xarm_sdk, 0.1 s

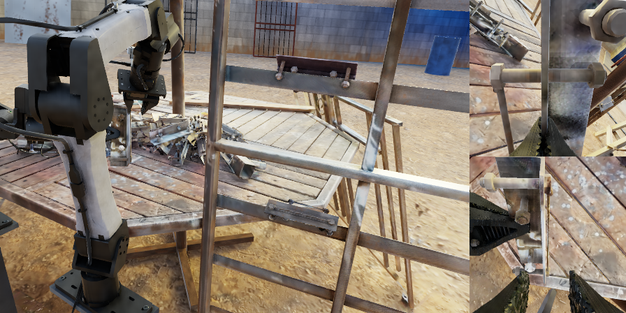R 261 -70 282, 19 50 -84, 80 -58 -16, 30. L 253 2 203, 80 -58 -16, -38 -70 60, 3. Camera -301 -667 519, 80 45 -40, 51 -86 6
right.set_servo_cartesian([260.5, -70.3, 282.1, -169.5, -30.8, 48.9])
right.set_gripper_position(274)
left.set_servo_cartesian([253.5, 2.3, 203.2, 105.0, -51.3, 42.2])
left.set_gripper_position(26)

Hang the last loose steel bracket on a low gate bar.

right.set_servo_cartesian([261.5, -54.2, 254.9, -169.1, -31.0, 48.8])
right.set_gripper_position(272)
left.set_gripper_position(0)
